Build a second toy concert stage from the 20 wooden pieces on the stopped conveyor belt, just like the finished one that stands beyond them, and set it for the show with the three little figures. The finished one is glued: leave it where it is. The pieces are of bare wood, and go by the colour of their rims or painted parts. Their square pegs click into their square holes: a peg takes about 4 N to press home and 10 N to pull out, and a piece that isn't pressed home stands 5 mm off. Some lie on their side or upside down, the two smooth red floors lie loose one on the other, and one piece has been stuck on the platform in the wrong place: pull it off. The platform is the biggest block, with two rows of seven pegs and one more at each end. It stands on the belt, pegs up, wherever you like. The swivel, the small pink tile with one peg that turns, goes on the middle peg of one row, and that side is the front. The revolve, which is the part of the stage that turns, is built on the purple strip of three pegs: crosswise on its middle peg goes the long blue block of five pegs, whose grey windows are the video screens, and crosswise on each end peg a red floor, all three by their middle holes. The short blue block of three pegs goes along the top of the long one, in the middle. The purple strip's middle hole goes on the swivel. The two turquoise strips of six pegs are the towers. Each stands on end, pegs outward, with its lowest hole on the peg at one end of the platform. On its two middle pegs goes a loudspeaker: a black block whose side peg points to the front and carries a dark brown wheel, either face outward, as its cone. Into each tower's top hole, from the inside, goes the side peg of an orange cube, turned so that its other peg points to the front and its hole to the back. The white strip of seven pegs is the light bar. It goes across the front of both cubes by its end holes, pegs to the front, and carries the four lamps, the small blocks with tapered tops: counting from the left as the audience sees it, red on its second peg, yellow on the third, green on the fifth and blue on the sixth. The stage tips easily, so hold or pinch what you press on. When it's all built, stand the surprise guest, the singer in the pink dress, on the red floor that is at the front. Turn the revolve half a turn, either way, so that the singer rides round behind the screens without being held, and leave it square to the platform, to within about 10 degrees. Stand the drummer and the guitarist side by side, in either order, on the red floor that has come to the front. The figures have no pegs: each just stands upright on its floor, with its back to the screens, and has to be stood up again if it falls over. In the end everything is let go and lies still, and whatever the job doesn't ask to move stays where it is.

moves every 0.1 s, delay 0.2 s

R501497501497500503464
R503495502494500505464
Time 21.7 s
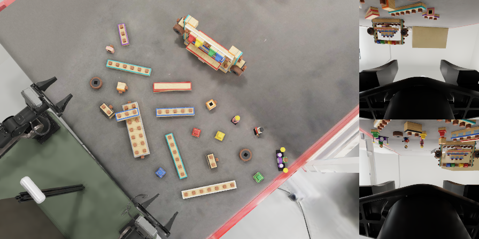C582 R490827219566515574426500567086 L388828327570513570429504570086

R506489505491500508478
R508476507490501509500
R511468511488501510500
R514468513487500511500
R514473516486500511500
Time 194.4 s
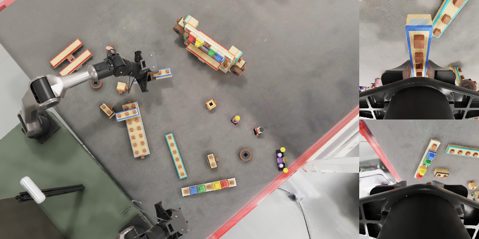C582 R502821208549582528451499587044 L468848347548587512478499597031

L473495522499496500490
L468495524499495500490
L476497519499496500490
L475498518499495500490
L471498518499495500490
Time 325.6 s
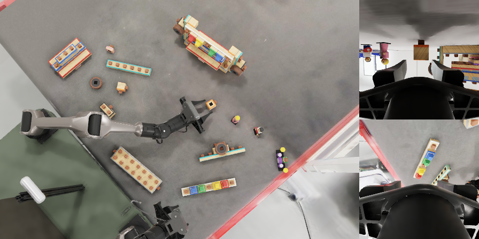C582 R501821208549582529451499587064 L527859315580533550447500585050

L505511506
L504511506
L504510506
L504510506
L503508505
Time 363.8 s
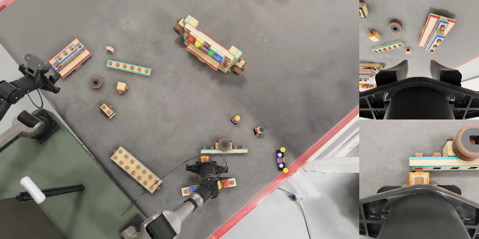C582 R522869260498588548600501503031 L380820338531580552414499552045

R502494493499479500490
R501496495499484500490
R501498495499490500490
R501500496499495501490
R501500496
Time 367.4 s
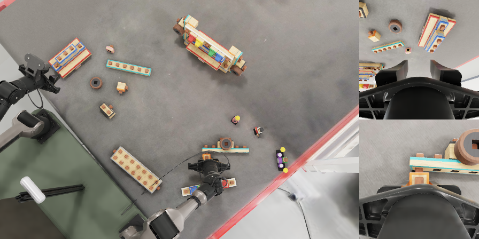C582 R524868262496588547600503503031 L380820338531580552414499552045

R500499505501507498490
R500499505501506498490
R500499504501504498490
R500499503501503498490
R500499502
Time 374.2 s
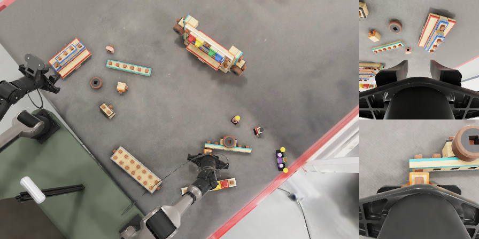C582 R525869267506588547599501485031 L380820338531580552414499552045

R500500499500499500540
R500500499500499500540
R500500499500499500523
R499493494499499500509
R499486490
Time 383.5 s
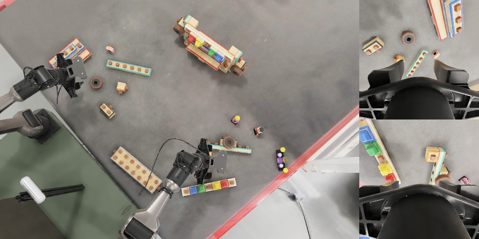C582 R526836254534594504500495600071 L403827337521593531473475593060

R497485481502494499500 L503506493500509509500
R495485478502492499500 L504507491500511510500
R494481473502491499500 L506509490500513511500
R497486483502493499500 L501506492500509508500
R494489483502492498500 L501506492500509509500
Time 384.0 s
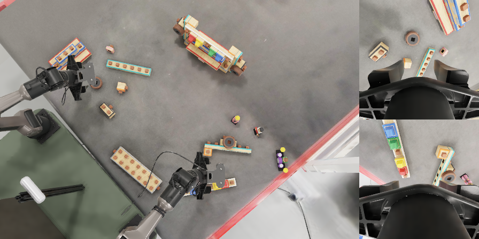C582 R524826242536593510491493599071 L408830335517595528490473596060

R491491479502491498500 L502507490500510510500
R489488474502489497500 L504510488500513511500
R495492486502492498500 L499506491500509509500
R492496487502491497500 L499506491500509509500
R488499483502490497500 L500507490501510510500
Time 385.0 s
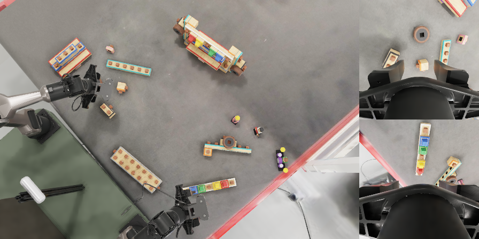C582 R512816218541589519469494595071 L416839329507597524522475594060

R491506493502490495500 L493502492501506508500
R495507499502492495500 L490499495501503506500
R498508503502493496500 L489497497501501505500
R500508505502494496500 L488496499500500504500
R502507506502495497500 L488496499500500504500
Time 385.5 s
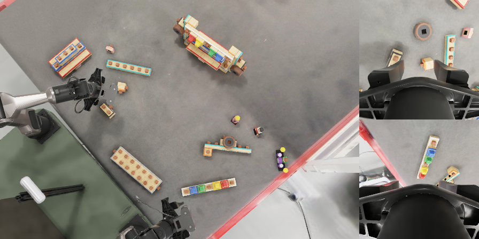C582 R504818209545586523458498591071 L418841326505597524529476593060

R504505508503496498500 L487496499501500504500
R505505509503496498500 L487496498501500504500
R506504510503496498500 L489496499500500503500
R506504510503496498500 L492496499
R506504510503496499500 L495497499
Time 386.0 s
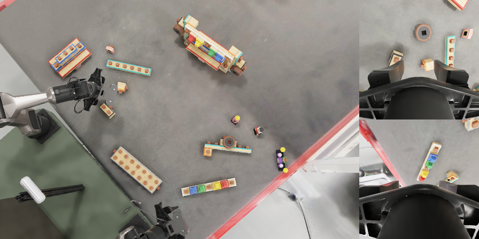C582 R500820206547585525453500588071 L417841326503597524530476592060

R508503511503497499500 L497499500
R510501513503498500500
R511500514504499500500
R512500514504499500500
R512500514503499500500
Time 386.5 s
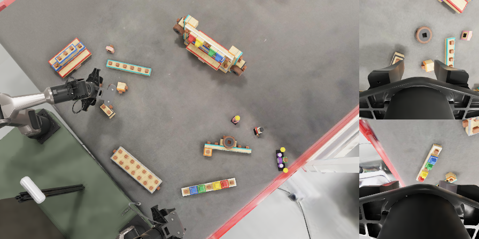C582 R498821205549583526451501587071 L416840326503597524531477592060

R512500514503499500500
R511501513
R508500510
R505499506
R502499503
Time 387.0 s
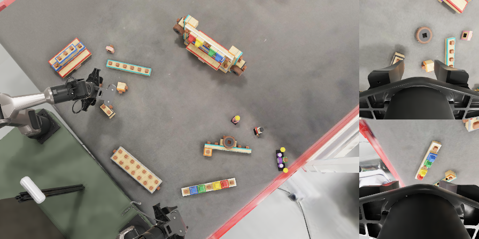C582 R501821207549583528451500587071 L416840326502597524531477592060

R501498502
hold
hold
hold
hold
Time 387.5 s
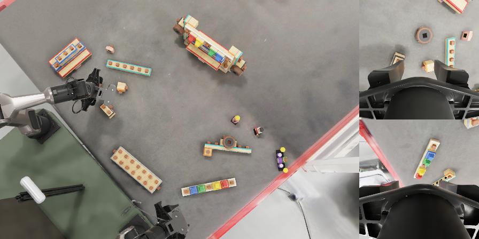C582 R501821208549582529451499587071 L416840326502597524531477592060

hold
L508499496501504501500
L515499493501508501500
L523503487502514504500
L529509482502518506500
L524519478502520510500
L517526476501520512500
L507531477501518515500
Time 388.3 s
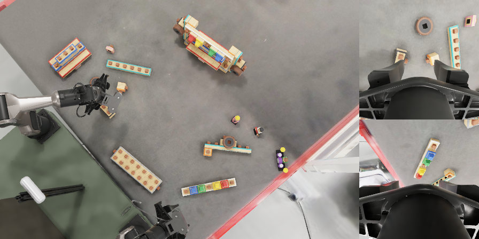C582 R501821208549582529451499587071 L423843320500597524549479585060

L501533478501517516500
L499523485501512512500
L496524491501508511500
L493525495501505511500
L492525497501504512500
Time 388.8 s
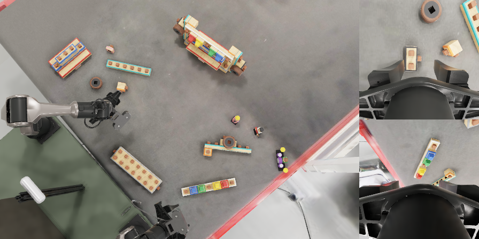C582 R501821208549582529451499587071 L424854312488596525568489572060

L494523499501502509500
L495519501500501506500
L496515503501500505500
L495512503501500504500
L495509502501500504500
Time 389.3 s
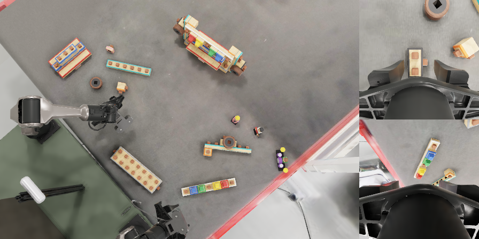C582 R501821208549582529451499587071 L423863311479595525571497571060

L495508502501499503500
L494508502
L494509502
L494509503
L494506502
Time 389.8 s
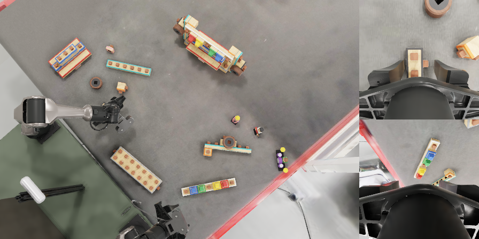C582 R501821208549582529451499587071 L423867312478594525571498570060

L494503502
L495501502
L495500502
L495500502
L495500502
L495500501
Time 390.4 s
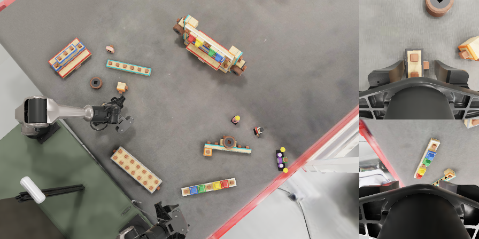C582 R501821208549582529451499587071 L423868312478594526571497570060

L496500501
L497500500
L498500500
hold
hold
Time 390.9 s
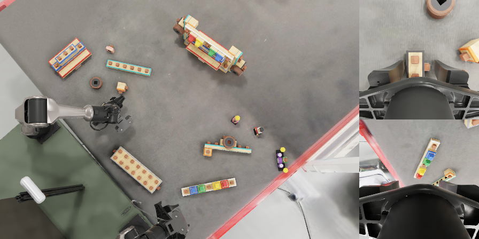C582 R501821208549582529451499587071 L422868312477594526571498571060

hold
L500500500500500500468
L500500500500500500468
L500500500500500500482
L500500500500500500487
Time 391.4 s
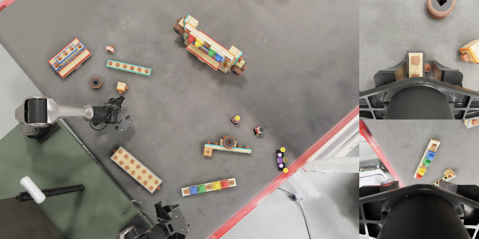C582 R501821208549582529451499587071 L421869312476594526571498571042

L500500500500500500487
L500500500500500500487
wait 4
L501486500500498499490
L502473501500496497490
L507472502500490493490
L513475502500483489490
L515483502500479488490
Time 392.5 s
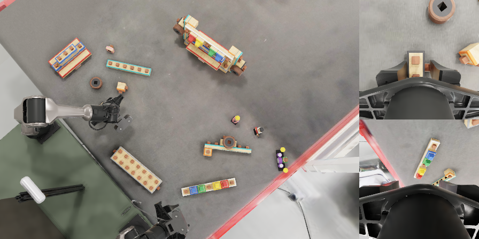C582 R501821208549582529451499587071 L421863313476594525566497575042

L515486503500477488490
L515487503500476488490
L516486503500476487490
L516486503499476487490
L516486504499476488490
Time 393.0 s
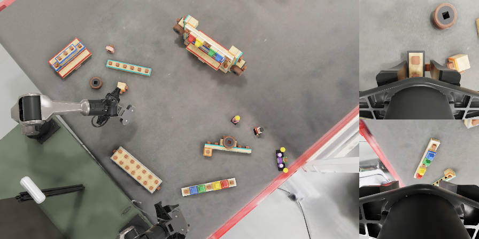C582 R501821208549582529451499587071 L424861315479596521541489590042

L516487504499476488490
L516487504499476488490
L516487504499476488490
L517486505499475488490
L517486505499475488490
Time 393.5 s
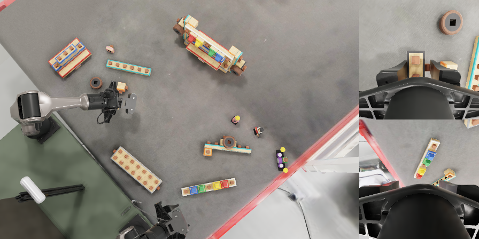C582 R501821208549582529451499587071 L427858317483597515508486599042

L517486505499475488490
L517487505498476489490
L517487506498476489490
L517488506498475489490
L516489506498475490490
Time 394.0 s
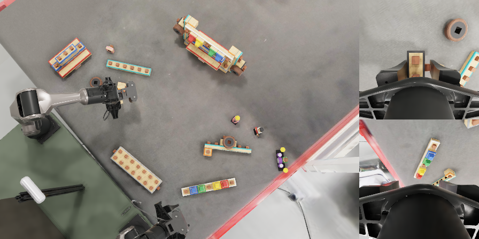C582 R501821208549582529451499587071 L430856320488599510473487595042

L517489506498475490490
L517489507497475490490
L517490508497475490490
L518490508497475490490
L518490508497475489490
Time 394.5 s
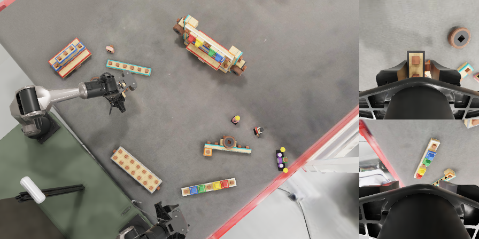C582 R501821208549582529451499587071 L432854323492600505441491580043

L519489508497475489490
L519489509497475489490
L521489510498475489490
L521489511498475489490
L521489511498475489490
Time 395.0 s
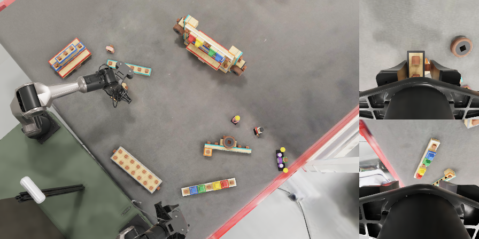C582 R501821208549582529451499587071 L434853327496600500417497555043

L521489512497475488490
L521489512497475488490
L521489513497475488490
L522489514497475489490
L522489514497475489490
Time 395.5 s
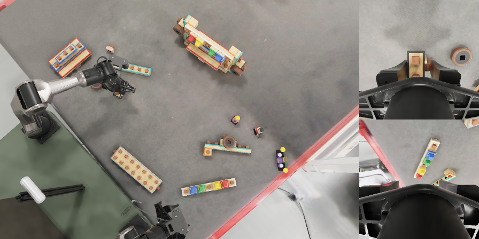C582 R501821208549582529451499587071 L436852331501600495402502520043

L521489514497474489490
L521489514497474489490
L521489515497474488490
L521489515497475488490
L520489516497475489490
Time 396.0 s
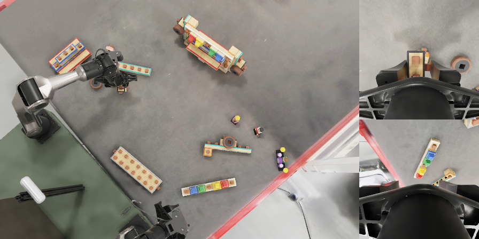C582 R501821208549582529451499587071 L438852335506599492401505488043

L520489516497474489490
L520488517497474489490
L520488517497474489490
L520488517497474489490
L519489517497476489490
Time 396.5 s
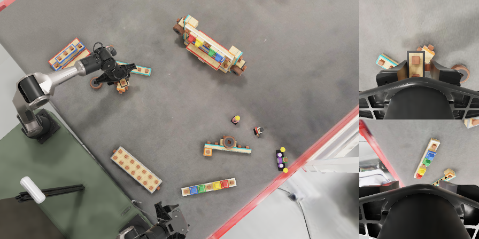C582 R501821208549582529451499587071 L439853341513599490413507452043

L519488516497478489490
L519488514498482489490
L518487514498483490490
L518487514499483490490
L518487514499483490490
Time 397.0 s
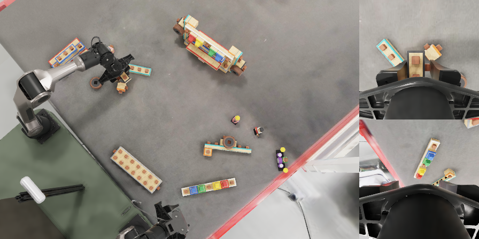C582 R501821208549582529451499587071 L439854345517598489427505432043

L518487512500487490490
L517487509501492490490
L517486507502495491490
L517485506502496491490
L516486506502497491490
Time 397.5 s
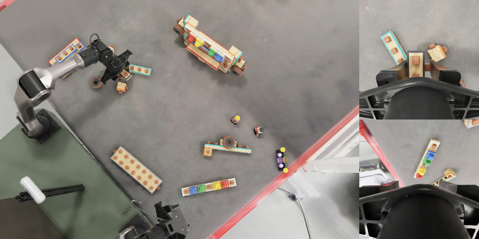C582 R501821208549582529451499587071 L440855347520597489436504423043

L516486506503498491490
L513487505503498493490
L509489504502499495490
L505491502501500497490
L503494500
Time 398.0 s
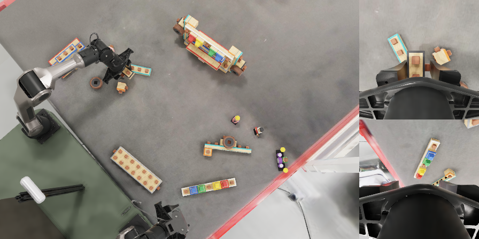C582 R501821208549582529451499587071 L443853348525596491439509421043

L501497500
hold
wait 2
L500505504498493499490
L499510509495485498490
L499511513493478498490
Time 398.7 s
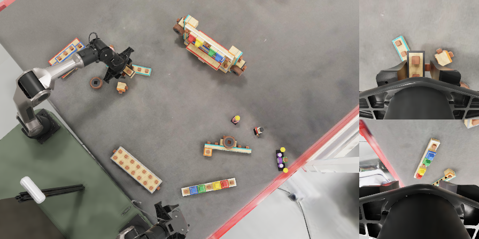C582 R501821208549582529451499587071 L444851349527596491440510421043

L498513513491476499490
L497515512490475500490
L496517511490477500490
L496515507492483501490
L497516504494489501490
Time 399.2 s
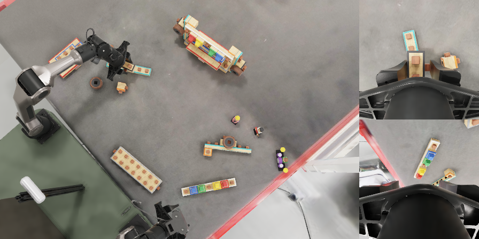C582 R501821208549582529451499587071 L444853355534594493467505406043

L497517501496493501490
L498518500496494501490
L497518500496495501490
L497518500496495502490
L497517499497495502490
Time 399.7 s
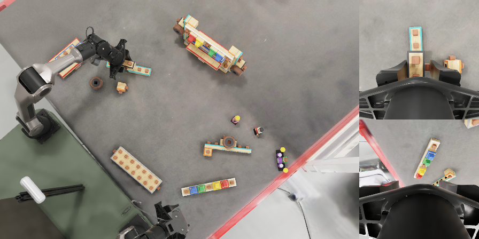C582 R501821208549582529451499587071 L444856356535593493476502403043

L497514498497496502490
L497512498498497501490
L497510497498498501490
L497509497498499502490
L498508497498499502490
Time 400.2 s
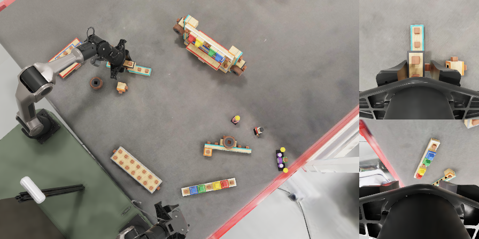C582 R501821208549582529451499587071 L443858357535593494479501402043

L498507497
L498507498
L498505498
L498504498
L499502499
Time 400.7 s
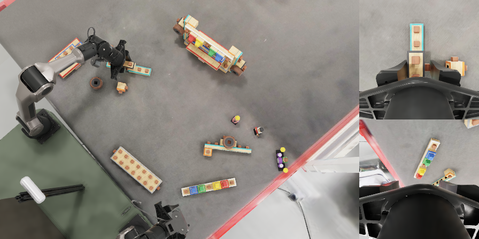C582 R501821208549582529451499587071 L443860356534594493480500402043

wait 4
L499501500
L499502500500501500490
L499504500
L500505500
L500505500
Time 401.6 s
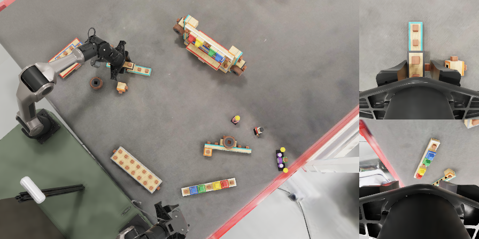C582 R501821208549582529451499587071 L442860356533594492480499402043

L500504500
L500504500
L500504501
L501504501
L502504502
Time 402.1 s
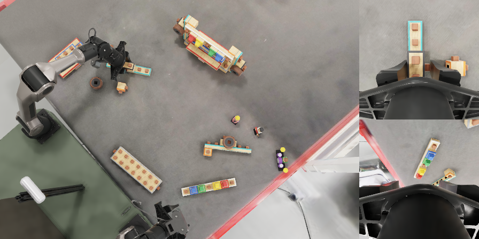C582 R501821208549582529451499587071 L443862356534594492480499402043

L504504502
L506503502500501499490
L505504502
L505502502
L503499503
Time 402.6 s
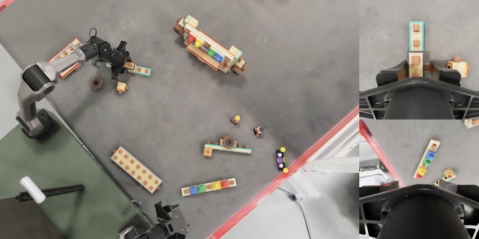C582 R501821208549582529451499587071 L443863356533594492480499402043

L500501503
L500501502
hold
hold
hold
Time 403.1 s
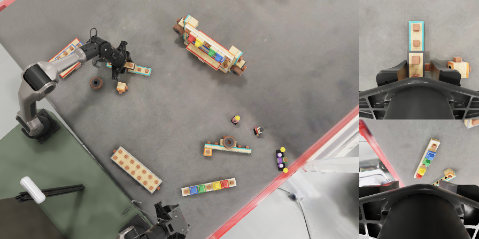C582 R501821208549582529451499587071 L443863357534594492479499402043

L500503500500500500490
L499506498
L499508497499501501490
L498509496
L496511496499501503490
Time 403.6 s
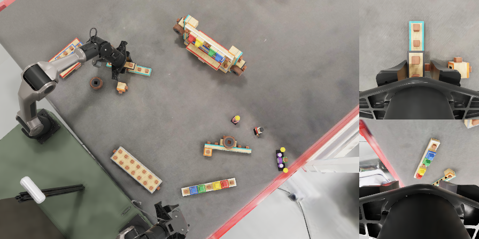C582 R501821208549582529451499587071 L443863357534594492479499402043

L495513495498501504490
L493515495498501504490
L493515495498501504490
L491517494497501505490
L490520493497501506490
L489521492496502507490
L488523491496502507490
L486525490496502508490
L486527490496502508490
L485527490495502508490
L484528489495502509490
L483529488494502509490
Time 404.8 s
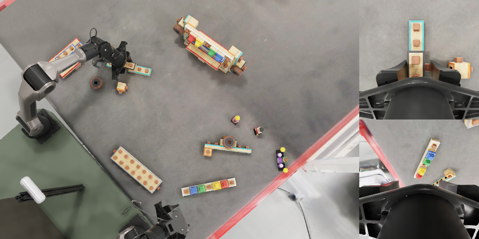C582 R501821208549582529451499587071 L443864357534594492479499402043

L482530487494502510490
L481532486494502511490
L500500500500500500490
hold
L498504499
L497505498
L500502499500501501490
L502499500500500500490
L502499500
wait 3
L501499501500500500540
L501498501500500500540
L501498500500500500528
L501497500501500499508
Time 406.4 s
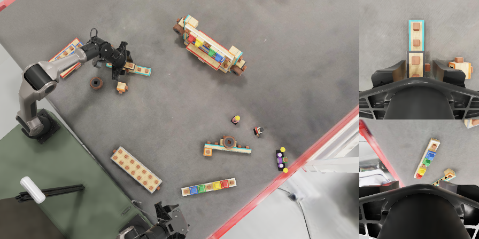C582 R501821208549582529451499587071 L443865357534594492479499402073

L499489501
L496481502
L493468501501501500500
L490457501502502501500
L489466498506508504500
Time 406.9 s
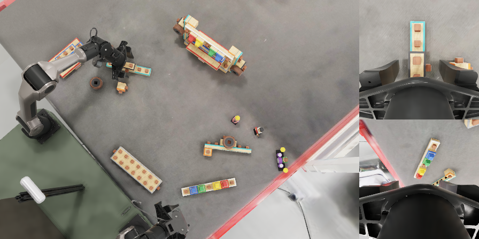C582 R501821208549582529451499587071 L444861357534594492479500402081

L489480495510513506500
L490492494512517508500
L491498493513519509500
L491500494514520510500
L490500496514520510500
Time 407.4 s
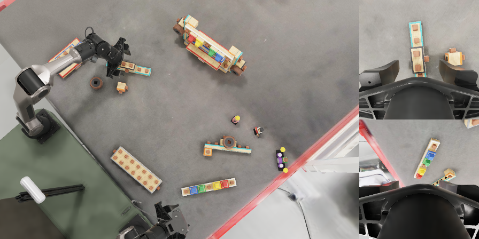C582 R501821208549582529451499587071 L441853357527596499464509407081

L489500498515520510500
L489500499515520511500
L490500500515520511500
L491500501516520511500
L492499503516520511500
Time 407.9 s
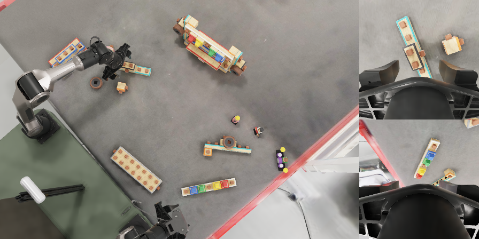C582 R501821208549582529451499587071 L439853355516598510440518422081

L493498504516521510500
L495497505517521510500
L496497506517521510500
L497497506517521510500
L498496507517522510500
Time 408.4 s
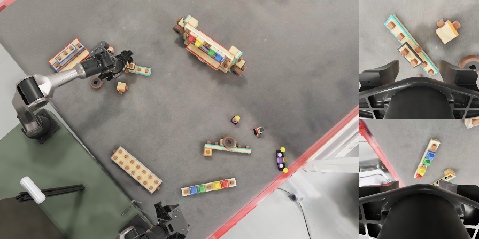C582 R501821208549582529451499587071 L437852354508597524420521443081

L499496507517522510500
L500495507517522510500
L501495506518523510500
L502494506518523511500
L504494505518523511500
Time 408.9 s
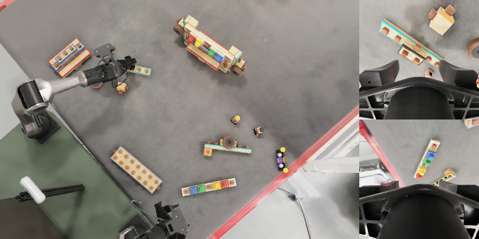C582 R501821208549582529451499587071 L438852354505592539407518469081

L505494505518523511500
L505494504518523511500
L506494504518523511500
L506494504516521510500
L505494503515519509500
